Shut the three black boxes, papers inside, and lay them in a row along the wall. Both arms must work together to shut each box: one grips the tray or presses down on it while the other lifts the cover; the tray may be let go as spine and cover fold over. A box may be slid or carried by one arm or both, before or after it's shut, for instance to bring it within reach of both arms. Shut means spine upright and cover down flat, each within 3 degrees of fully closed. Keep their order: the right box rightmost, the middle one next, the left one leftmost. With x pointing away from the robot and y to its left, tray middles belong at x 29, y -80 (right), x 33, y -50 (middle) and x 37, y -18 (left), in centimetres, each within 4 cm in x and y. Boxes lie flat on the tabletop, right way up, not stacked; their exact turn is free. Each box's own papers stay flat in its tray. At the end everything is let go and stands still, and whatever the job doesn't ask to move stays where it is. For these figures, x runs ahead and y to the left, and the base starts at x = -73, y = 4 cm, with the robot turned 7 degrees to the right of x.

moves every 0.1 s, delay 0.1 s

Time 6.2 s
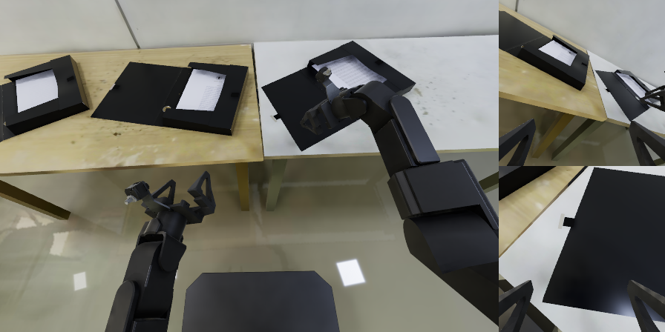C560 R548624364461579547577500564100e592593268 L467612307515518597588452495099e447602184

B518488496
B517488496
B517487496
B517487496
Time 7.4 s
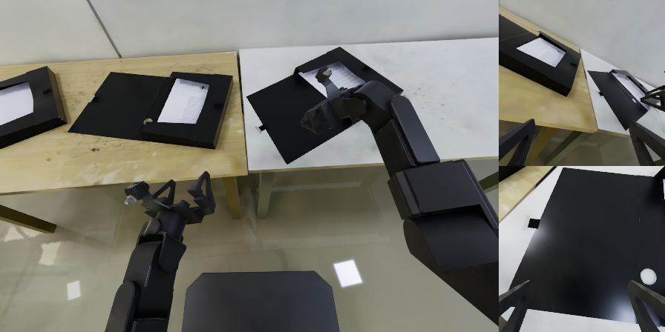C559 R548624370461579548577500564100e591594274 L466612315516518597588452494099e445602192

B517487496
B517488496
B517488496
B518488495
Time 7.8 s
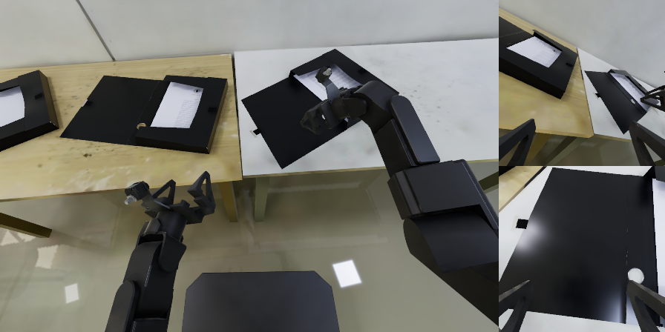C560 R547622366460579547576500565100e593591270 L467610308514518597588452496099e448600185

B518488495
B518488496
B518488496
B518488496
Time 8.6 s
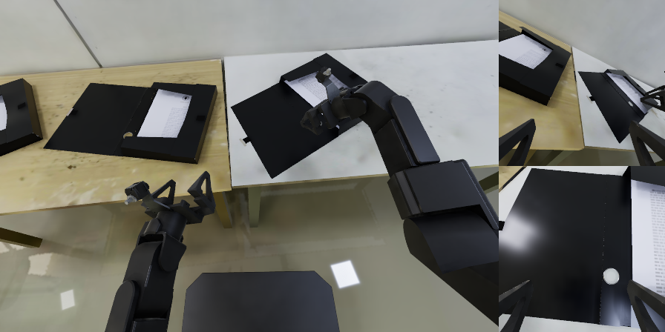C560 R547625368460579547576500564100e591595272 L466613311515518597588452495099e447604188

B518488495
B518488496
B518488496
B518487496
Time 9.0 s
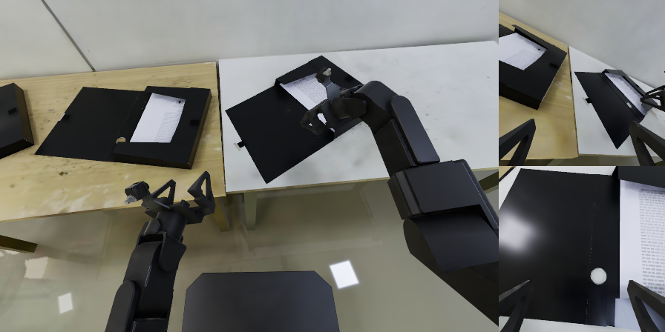C560 R547624366460579547576500565100e592594270 L466612309515518597588452496099e448602186

B517487496
B517487496
B517488495
B518488496
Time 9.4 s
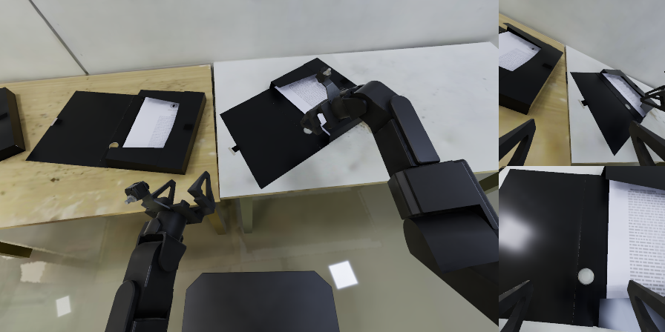C560 R548625367461579548577500564100e592595271 L467613311516518597588452494099e446604188

B518488496
B518488495
B518488496
B518488496
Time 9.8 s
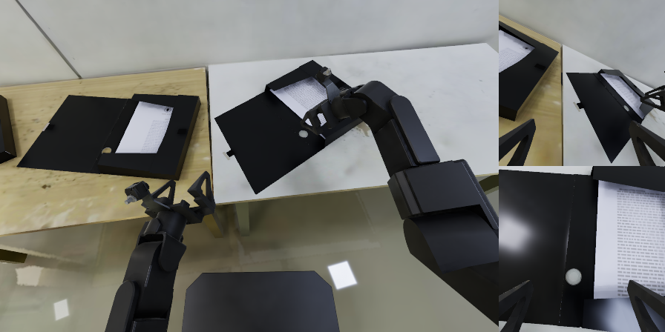C559 R548622367460579547576500565100e592592271 L467611310515518597588452495099e448601187

B518488496
B517487496
B517487495
B517487495
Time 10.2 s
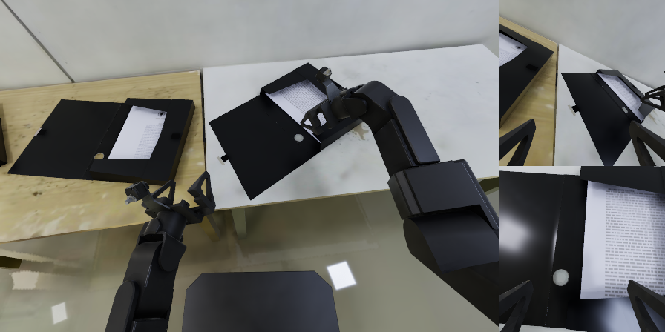C560 R548623362461579548577500564100e592593266 L467612306516518597588452495099e447602183

B518488496
B518488496
B518488496
B518488496
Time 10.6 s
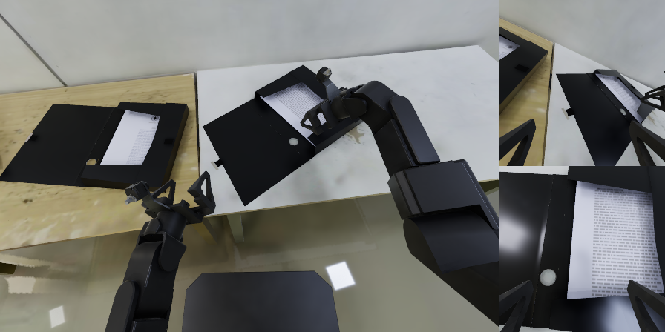C560 R546624366461579547577500564100e591594270 L466612310515518597588452495099e446602186

B518488495
B517488495
B517488496
B517488496
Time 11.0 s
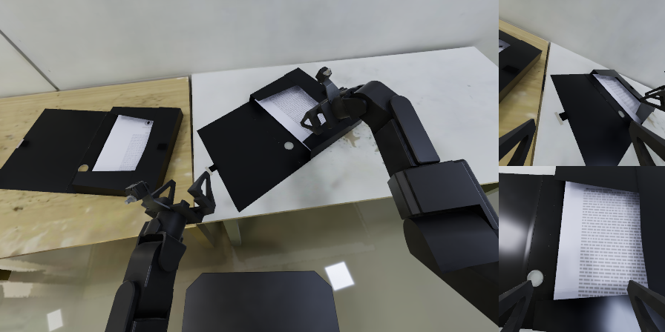C559 R544623366460579547576500565100e589593271 L464611309514518597588452496099e446601185

B518488496
B518487496
B518487496
B518487495
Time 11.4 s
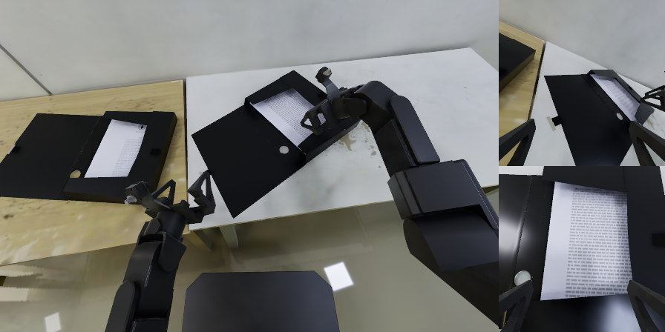C560 R541623366461579548577500564100e585593270 L460612309516518597588452495099e439602186

B518488496
B518488496
B518488496
B517488496
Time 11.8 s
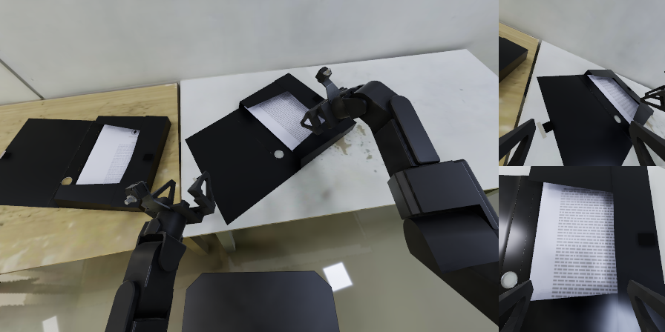C560 R543620369460579547576500565100e588590273 L463608312515518597588452496099e444598189

B517488495
B517488495
B518488496
B518488496
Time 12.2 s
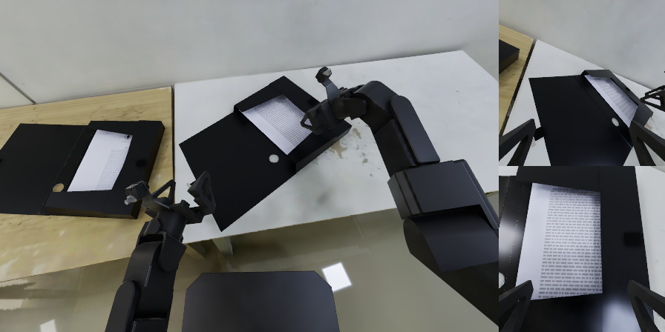C560 R547622360461579548577500563100e590591264 L465610304516518597588452494099e444600181

B518487496
B518487496
B518487495
B518488495
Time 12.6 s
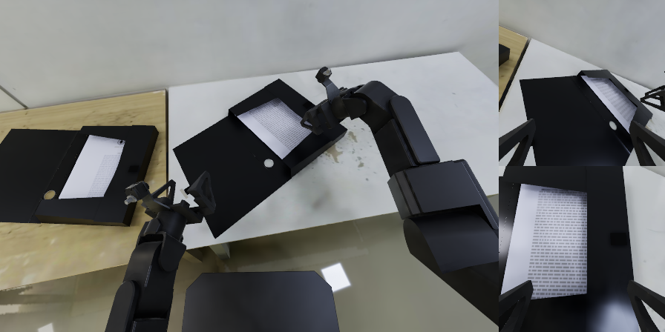C558 R547620368460579547575500566100e593590273 L468608310513518597588452497099e450598187

B518488495
B517488496
B517488496
B517488496
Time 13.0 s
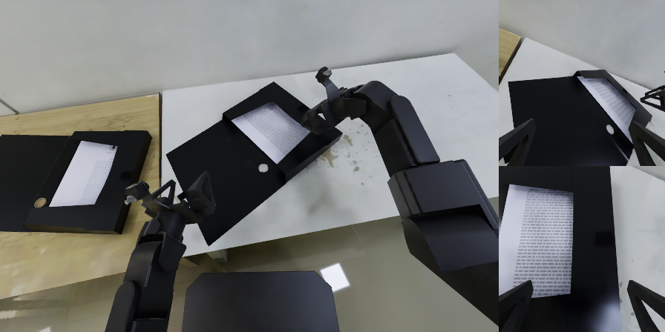C560 R548623363460579547577500564100e593592267 L468611307515518597588452495099e448601183

B513491497
B510494498
B506496499
hold
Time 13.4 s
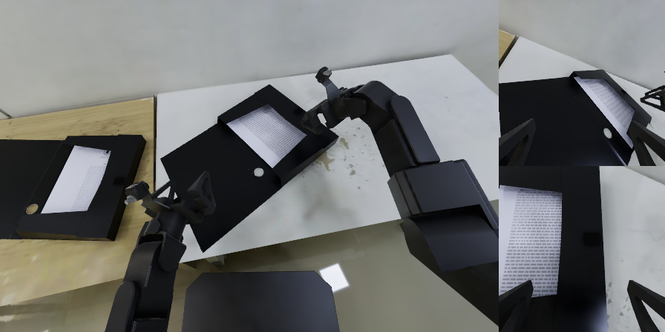C560 R546622364461579547577500564100e590592268 L465610308515518597588452495099e445600185

hold
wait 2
R495509506
R490517512
R487526514
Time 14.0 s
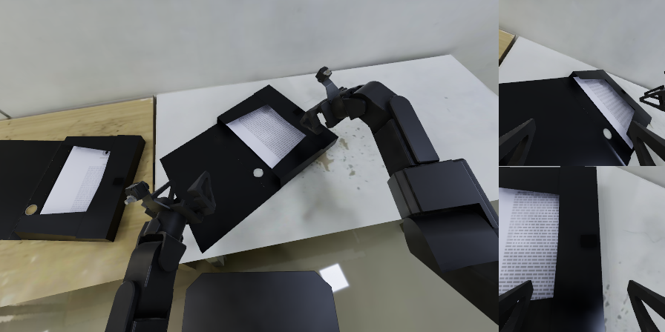C560 R546623366461578549577499564100e590591269 L465610308515518597588452495099e445600185

R480528513498499501500
R482531508497498501500
R489533504497499500500
R495530500
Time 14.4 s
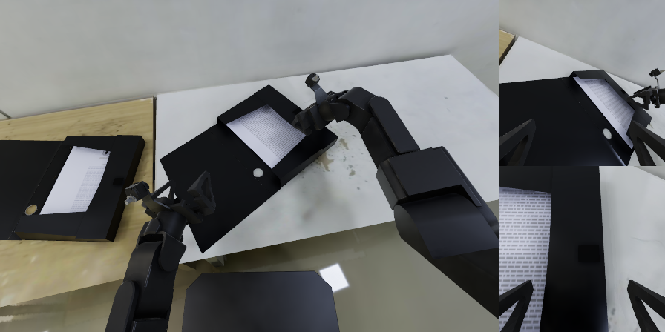C560 R542632371460578549577499564100e586589275 L465610308515518597588452495099e445600185

R494526497 Le493499501
R493514498 Le493499501
R493506499
R494505498499499500460
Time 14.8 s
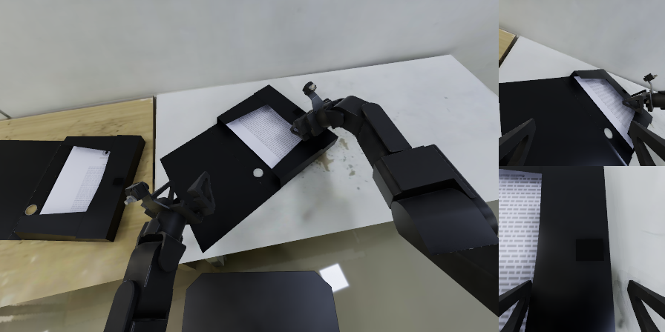C560 R542639372460578548577500564100e585588277 L465610308515519597588452495099e444600185

R494505497499499500460
R495505497499499499474
R495504497499499500487
R495504498499500500487
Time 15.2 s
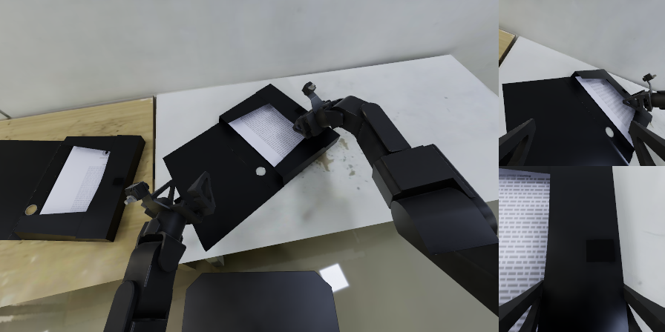C560 R541639372460578548577500564072e585588277 L465610308515518597588452495099e444600185

R496504498499500500487
R506501501498504501490
R518499503498508501490
R524497505497513502490
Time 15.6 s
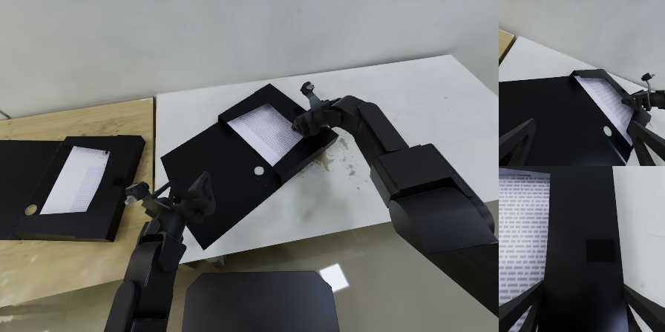C560 R541639372461579548578500563072e584588277 L465610308515518597588452495099e444600185

R525496506498515504490
R513496505499515505490 L500510504
R501497503499515506490 L500519508
R492498500500509505490 L500520507
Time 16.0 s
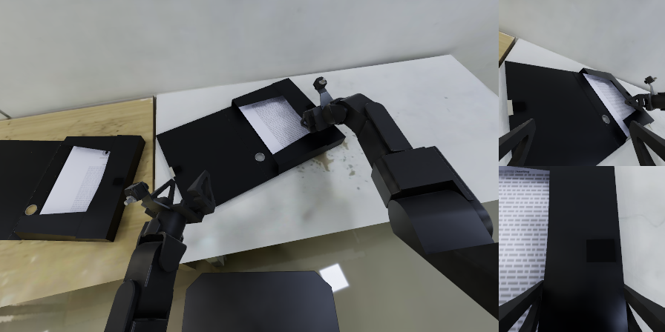C560 R549638375470580552589504545072e584589276 L465611308515516598587452495099e444600185

R488498498500506505490 L499519507
R491498499499507505490 L500517507
R491499499499507505490 L500520508
R492499500500506505490 L500518507
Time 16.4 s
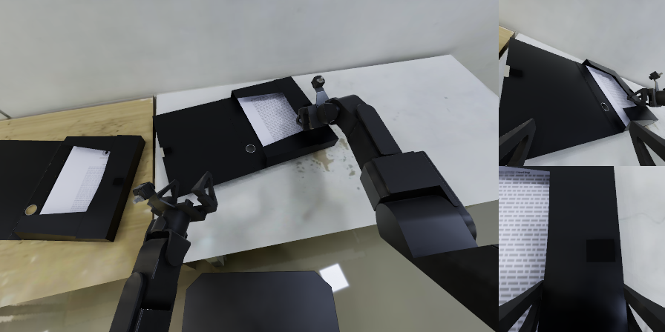C560 R546638376472579554593508536072e579592275 L465616311515517597587452495099e443602188

R495499498500504504490 L499512504
R496499498500504504490 L499510503
R495499498500505505490 L499509503
R493499499499505506490 L500511504
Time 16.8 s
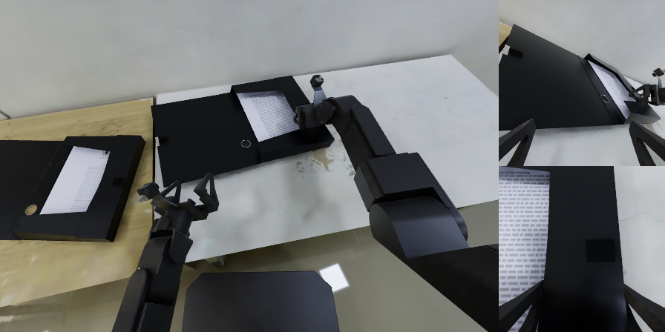C560 R544638377473579555594511531072e576593275 L465620312515517597587452495099e443602190

R492499498499505506490 L500511505
R493498499499505506490 L500511505
R495498498500504505490 L499510504
R498499498500502503490 L499507502
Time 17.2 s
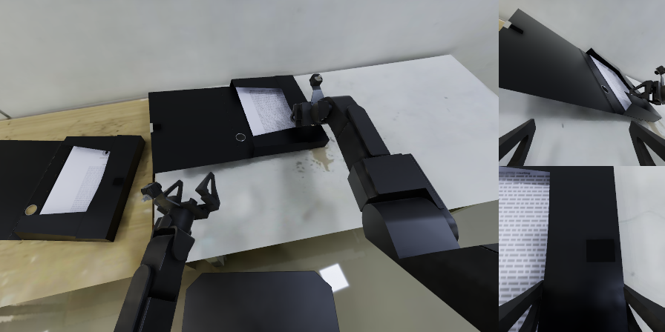C560 R541637377472578556595516525072e574593274 L466622314515517597587452495099e443603192

R500500497 L499505501
R500500498 L499503501
R500499498 L499503501
R500499498 L499503501
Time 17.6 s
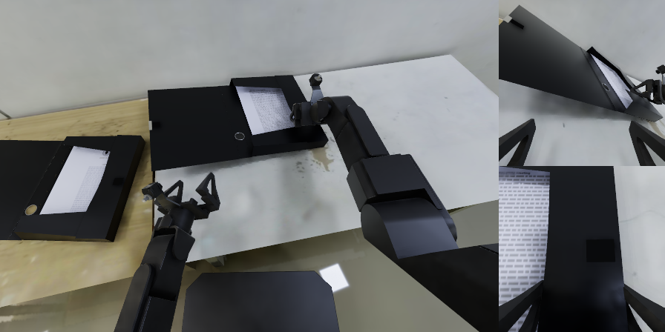C560 R541637377472578556595517525072e573593274 L465623314515518597587452495099e443603192

R500500498 L500503501
L500502500
hold
hold
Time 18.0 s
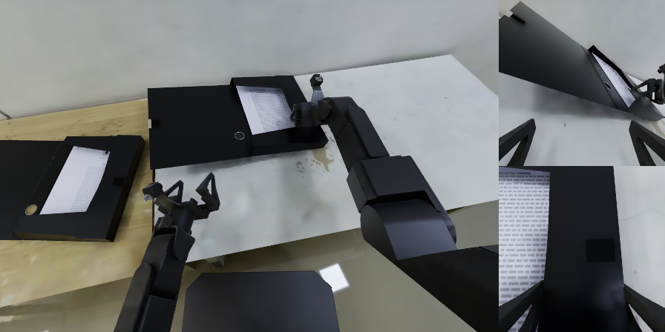C560 R541637377471578556595518524072e573594274 L465624314515518597588452495099e442603193

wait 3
L496502513
L492504527
L489502538502498501500
L489500538503498501500
L494492527501498500500
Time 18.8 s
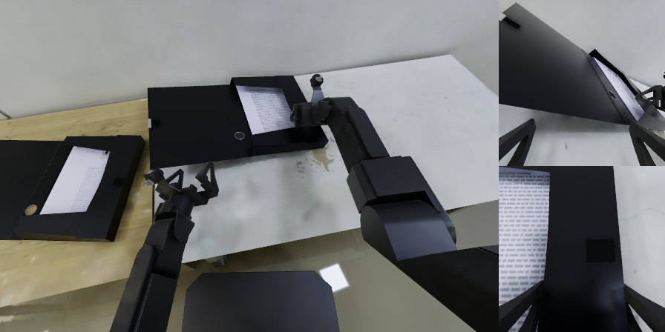C560 R541637376471578556595518524072e573594274 L464624324516516597588452494099e441606201

L497481519501498500500
R500501500501500498490 L503470511503498500493
R500501500501500497490 L508462508505499501493
R498503499501500494490 L515459507506500504483
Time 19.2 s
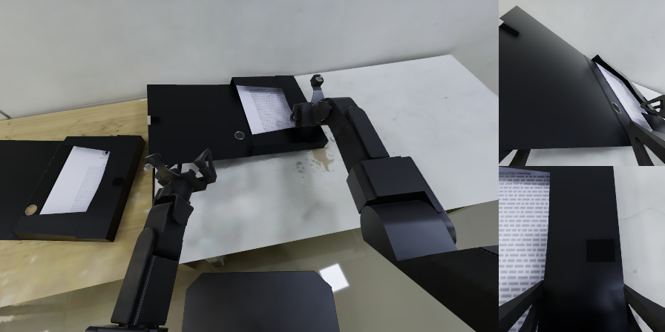C560 R541637376471578556595518524072e573594273 L463620331514517598588453496094e442607208

R498504499502500492490 L518460507505501506487
R497504499502499491490 L525462508504502507479
R497505499502499491490 L528463508504502509487
R497505499501499492490 L531465509503502509482
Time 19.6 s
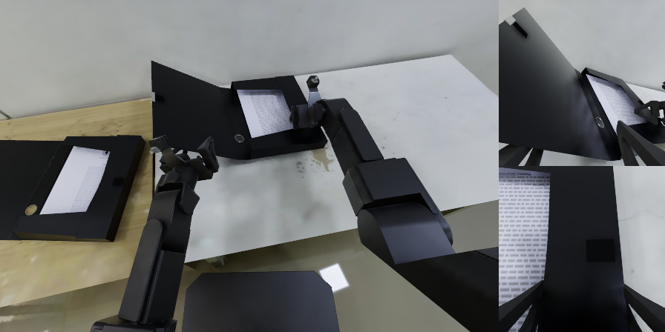C560 R541638377479578559597508523072e572595273 L469609333513517598593465494068e445608212

R498505499501499493490 L532469510503502509490e509503523
R498504499501499495490 L535472510503502509489e508502525
R498504498500499497490 L537477509503503510495
R499503498500499498514 L536483508502502509494
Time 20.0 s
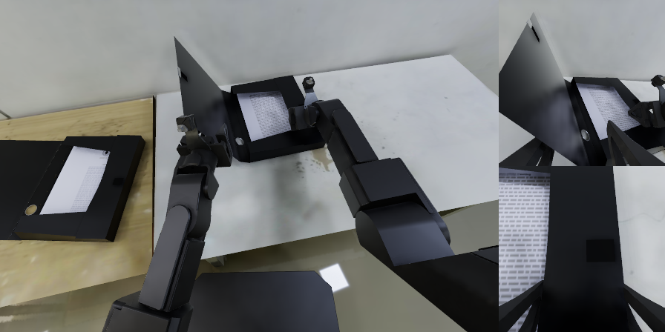C560 R541639377485578560597501523072e571595273 L480600337512518598598481491050e448609220

R499503498500499498509 L537489508501501509500
R499500499500499499527 L537494509499501509500e514500526
R499497499499499498519 L535499509497500510500e510499528
R500484498500499499512 L533500508498501511500
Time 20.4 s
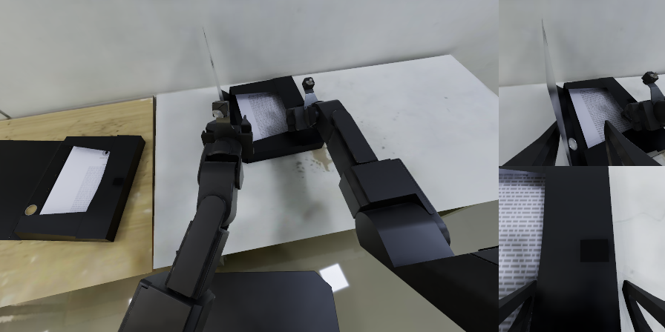C560 R541639376485579560597501523094e571595273 L492596340510520598600496491045e454610228

R500472498 L530504507498501508500
R510465500503499499500 L528506506497501507500
R521461504504500499500 L526506507497500508500e506496524
R534468505505501499500 L524509508498502509500e499495527
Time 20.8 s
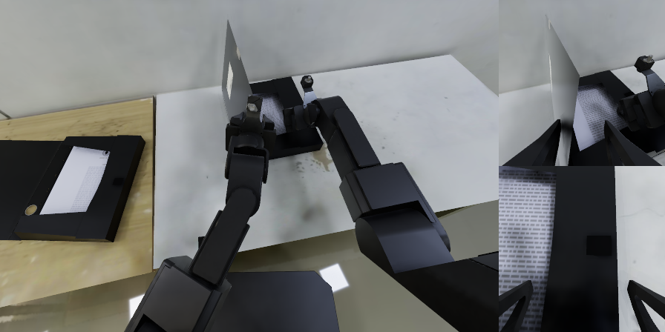C560 R539634373483581556597502526100e572596270 L502599343507525597599508491045e457609236

R546478504504502498500 L527513508499506511500
R549486500502502498500 L520523508496507511513
R545485500503502499500 L523525509495509510513
R544483501503502498500 L521524512496509509522e492492529
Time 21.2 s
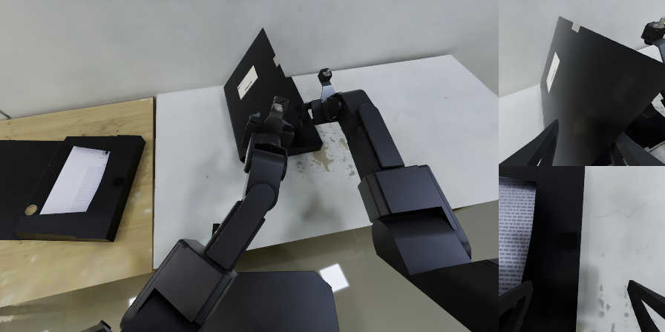C560 R551629372483580557597502526100e579596268 L513604346512530595596520482054e457607245

R545483501503502498500 L518526513495508509515e491491531
R545483502503502498500 L513529513496509509522
R545484501503502498500 L511531511495509506515
R544484500502501498500 L507530506496507505515
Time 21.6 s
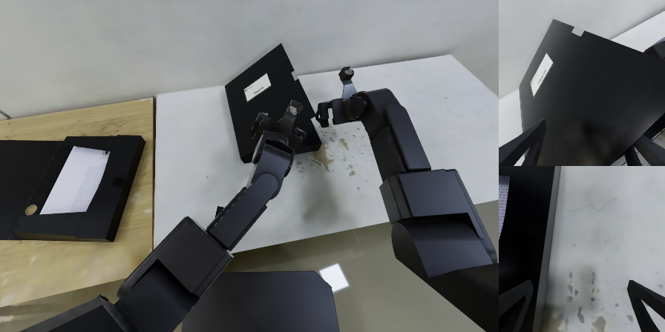C560 R564627370483580558597502525100e587595265 L520614351521537590590528468081e455604254

R544484500502501498500 L506527504496506503508
R545483501503502498500 L507524497497504501500
R545484500503502498500 L507521492499502501500e499499502
R532487500502502498500 L507514480e497503493
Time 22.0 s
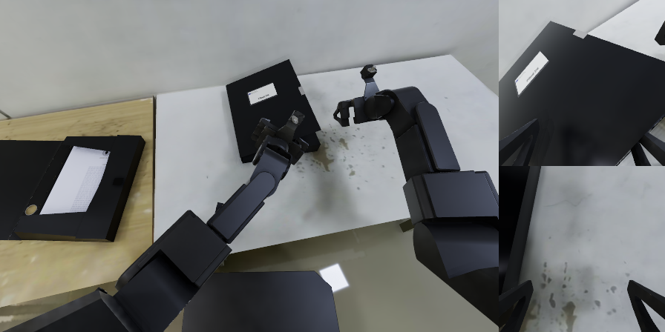C560 R576624369483580558597502526100e594593263 L523624351527541587587529460091e454604256

R520490502501502498500 L508510470
R509491504 L500494468499500500500
R508491505 L496482467498499498500
R508491505 L490469474500498497506
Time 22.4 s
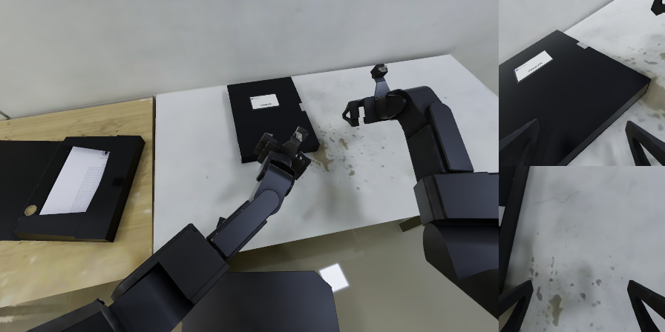C560 R581624368484580558597501525100e597592262 L524627341526545585586530459091e452605252

R508491505 L490467475500498497506
R508492503 L486472474500498497506
R506493503 L481477474499498497500
R503494504 L473483479498497498500
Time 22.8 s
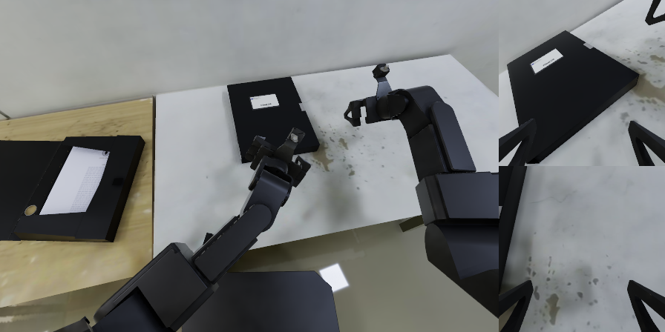C560 R582623368485580558597501524100e597592262 L518619332524547585588527461098e447606245

R501495503 L469485484498496498500
R501498501 L465490489498495497500
L462493492497495497500
R486500499501498500473 L460496492497495498500
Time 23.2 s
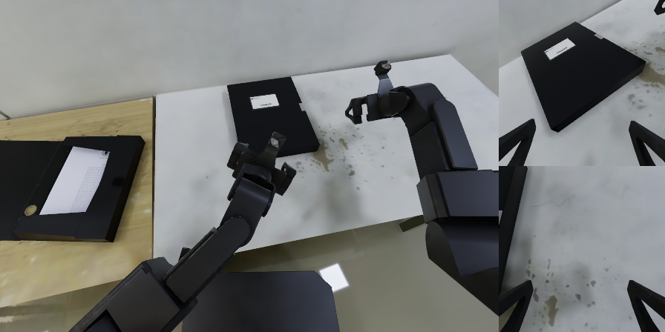C560 R582622369485579559597500524100e597591263 L507616325521551583590523463099e438606238

R472501498501495500473 L460494493497494497500
R461502497500493500485 L463495492497495497500
R452506495500493501493 L463495492498495498500
R447507494500492501493 L461495492497495498500
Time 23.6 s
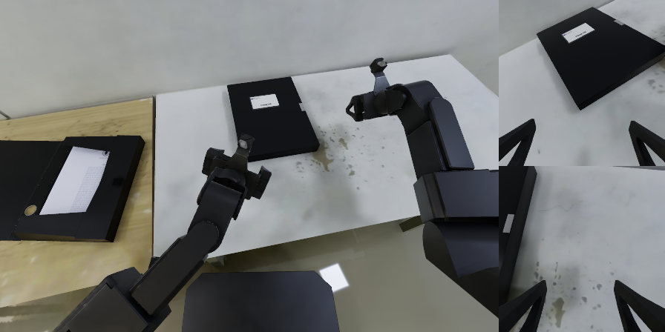C560 R577620369483578560596499528070e596592263 L493616322518555582592519467099e428604233

R450507493499492501500 L462496491496495498500
R452505494499492501492 L462494493498495499500
R452505495500493501492 L462495492498495498500
R452505494500493501500 L462496491497495498500
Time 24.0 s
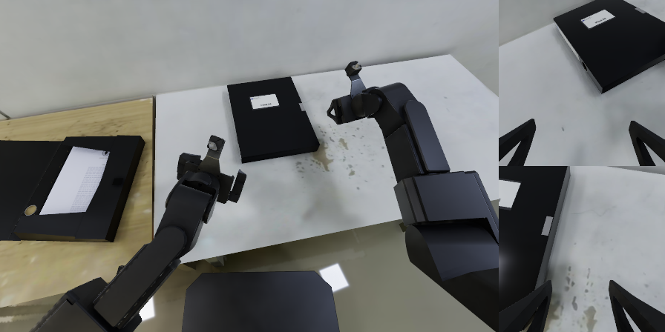C560 R562621368478578558593500536057e590594264 L479616319514559579594516471099e418601227

R450505493500492501492 L461496492497495499500
R451505493500492500492 L462494492497495498500
R452505493500492501500 L462495492497495498500
R451505493500492501495 L462495492498495499500
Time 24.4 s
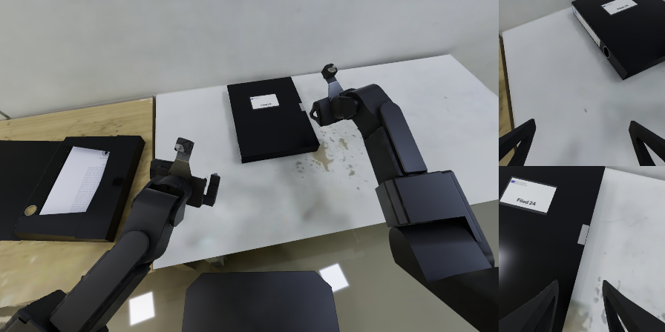C560 R547622367473578556590500543046e584596265 L465616315512564576596511476099e409596221

R452504494500493501495 L463496492498495499500
R451503494500493501492 L463496491497495499500
R451503494500492501495 L462496492497495499500
R452504494500493501491 L462496493497495499500
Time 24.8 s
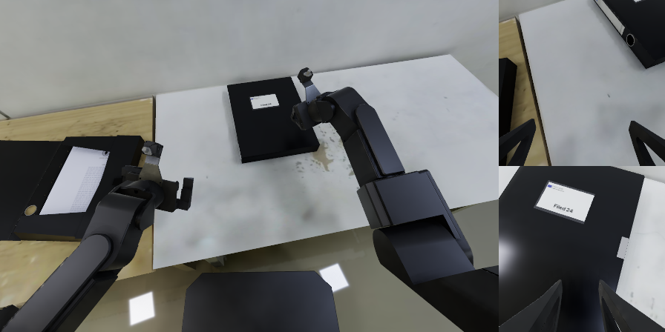C560 R532623365468578554586500551037e577597267 L451617312509568573598508481099e400589215

R453503496500493500494 L462497492497495500500e484483481
R451504496499493501492 L463499492498495500500e486483481
R453504496499493500495 L463501491498495499500
R454505495499493500492 L462503491496496500500
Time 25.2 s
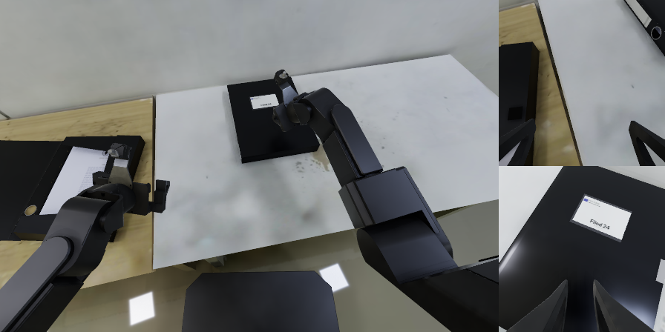C560 R518622363463577553582500557025e571597269 L437617309506571570599505486099e394582210

R453506494499492501495 L460504492496495500500
R453506494499492500491 L460506492497495500500
R454506494498493500494e483493514 L459508491496495500500
R456504494498493500494e485492514 L462508491496495501500
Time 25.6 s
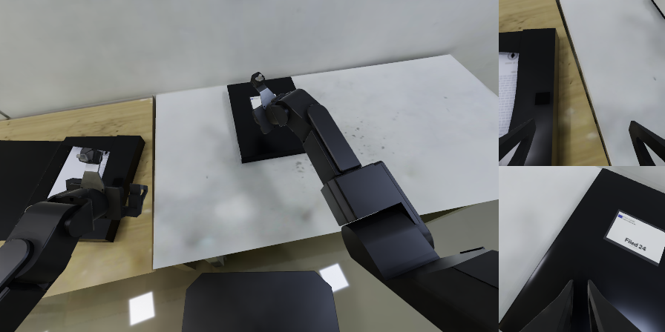C560 R503623362459576550577500564013e564596272 L424619305505574567600502490099e388574205

R463504494499494499500 L466505494497496501500
R468504495499495500500 L474504494497497500500
R477505494499496500500 L482502496498497501500e499496493
R481504496499497500494 L486502497e501499493
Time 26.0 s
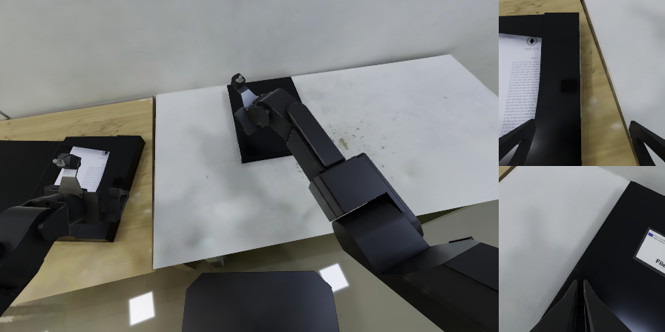C560 R492623361456576547573500569007e560594276 L413621303503577564600502494099e384569202

R481504497499497500494e496494509 L488502497500498499500
R478503496499497499500e496493510 L486504495498497499500
R482503496500497498500 L488503496498497500500
R487504496 L489501497
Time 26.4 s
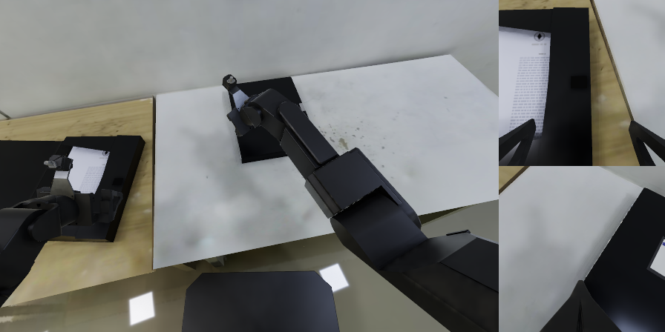C560 R487623361454576546571500570000e559592278 L410621302502578563600501496099e384567200

R486506495499498500500 L489501497
R483504495499497500500 L489501496
R482504495499497500500e496494508 L489501497499498500500
R485502496e497494508 L492500498
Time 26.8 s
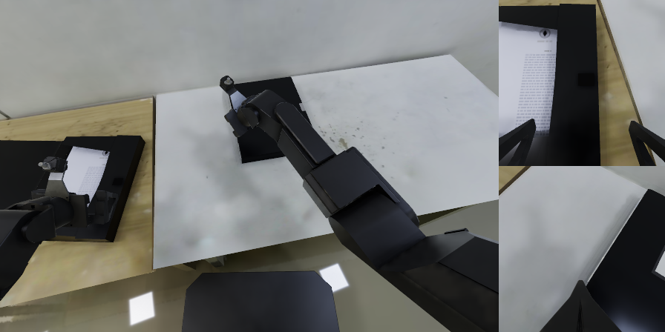C560 R485624361454576546571501571000e558592279 L407622301502578562600500497099e383566200

R492502497500497498500 L495500499
R497504498 L497499499
R498504498 L497499499
R498504498 L497499499
R497504498 L497499499
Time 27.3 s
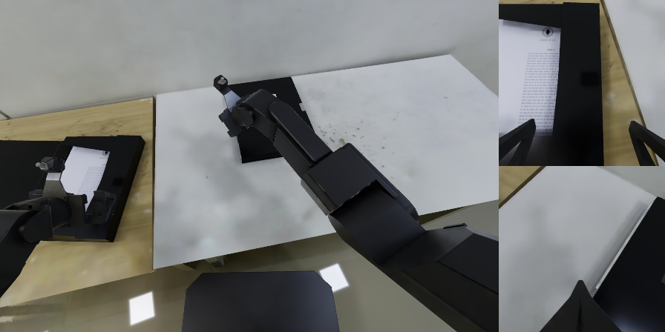C560 R482623360452576545569501572000e558590281 L406622301501578562600500498099e383566199

R497504498 L498500499
R498502499
hold
hold
